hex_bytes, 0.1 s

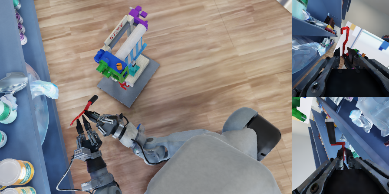R -222 1031 234, -85 -28 44, -51 61 -60, 7. L -234 1000 202, -34 -13 93, 86 -45 25, 24. Camera 1433, 0 96 27, 100 0 0

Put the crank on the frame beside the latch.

800800800800800800FFF7FD7FC822800800800C69
